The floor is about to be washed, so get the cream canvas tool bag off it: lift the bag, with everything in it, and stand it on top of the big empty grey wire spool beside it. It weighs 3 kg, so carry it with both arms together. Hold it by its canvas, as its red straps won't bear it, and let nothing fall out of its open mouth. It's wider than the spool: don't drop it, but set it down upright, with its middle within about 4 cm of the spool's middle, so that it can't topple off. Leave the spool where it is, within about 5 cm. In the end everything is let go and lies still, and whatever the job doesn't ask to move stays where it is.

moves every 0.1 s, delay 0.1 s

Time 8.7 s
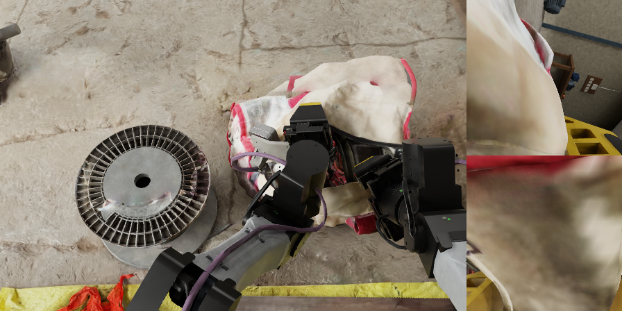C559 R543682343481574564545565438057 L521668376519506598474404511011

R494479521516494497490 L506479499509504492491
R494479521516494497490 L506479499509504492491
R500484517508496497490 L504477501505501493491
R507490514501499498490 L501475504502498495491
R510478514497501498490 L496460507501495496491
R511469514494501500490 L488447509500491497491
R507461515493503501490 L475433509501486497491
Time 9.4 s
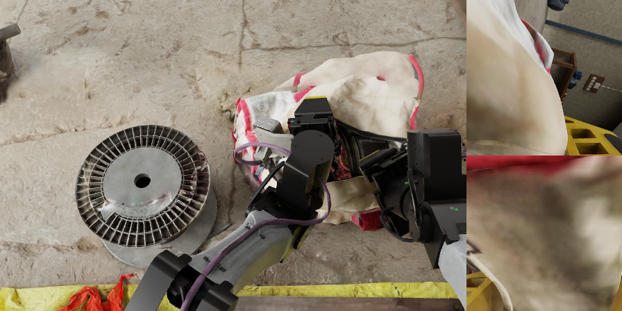C559 R544677343483577562544562435057 L523664377521510597474405515011

R504457515493504501490 L464423508503483497491
R493457517495503501490 L454421503505482497491
R485460518496503502490 L446424500506482497491
R474470518497504502490 L436440496505482497491
R467479519498505502490 L432455494504483498491
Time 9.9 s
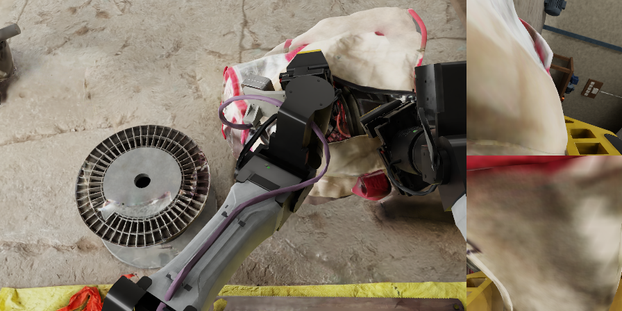C559 R540652346481578559547561436057 L517640379517511598473405516011

R462490518498507502490 L430466492505484498491
R460496520499509501490 L431472491505486497491
R459502520501510501490 L432478489507488496491
R458507519502510500490 L433483488508489495491
R456512519502510500490 L434488487508490496491
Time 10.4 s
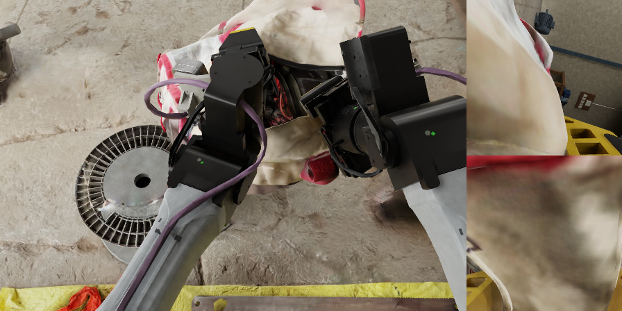C559 R518640345474576559550563441057 L493627375507510599474404512011

R456514522503511499490 L435490488509491495491
R455516523504511499490 L435492489510491495491
R454517524505512499490 L436491488511492495491
R453518525506512499490 L437491489513493496491
R452518526508512500490 L437489489514493496491
